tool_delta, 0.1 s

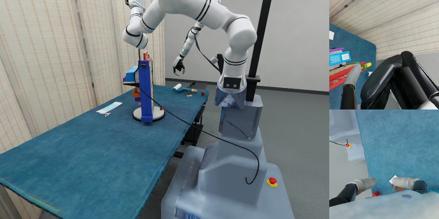R 130 285 1354, 28 90 -34, -74 43 53, 29, tips -3 94 123, -15 119 150, -15 87 76, -34 79 72, -51 80 66. L -153 -96 986, -24 41 88, 22 -86 47, 88, tips 6 71 142, 17 149 151, 21 87 84, 37 78 73, 54 80 67. Camera 486, 0 40 92, 100 1 0

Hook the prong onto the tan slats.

R480507507504499511496 L500500500500500500501t500501500i500499500r500500500
